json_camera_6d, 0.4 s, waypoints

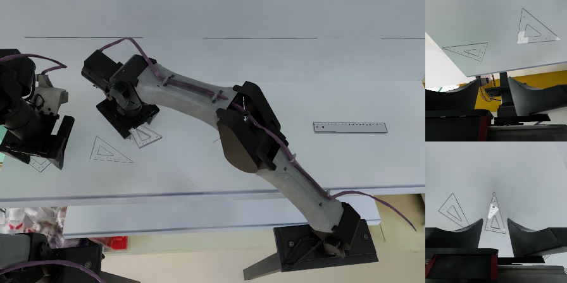R -200 -38 788, -29 20 93, 70 -62 35, 62. L -375 40 666, -7 40 92, 99 17 0, 71. Camera 713, 5 -46 -89
{"right": {"position": [-0.200, -0.038, 0.788], "rotation": [-0.652, -0.757, -0.040, 0.700, -0.621, 0.353], "gripper": 0.062}, "left": {"position": [-0.375, 0.040, 0.666], "rotation": [0.153, -0.903, 0.401, 0.986, 0.167, 0.000], "gripper": 0.071}}

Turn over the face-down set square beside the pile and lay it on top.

{"right": {"position": [-0.202, -0.052, 0.764], "rotation": [-0.650, -0.759, -0.042, 0.700, -0.619, 0.356], "gripper": 0.063}, "left": {"position": [-0.375, 0.041, 0.666], "rotation": [0.149, -0.906, 0.396, 0.987, 0.164, 0.004], "gripper": 0.072}}
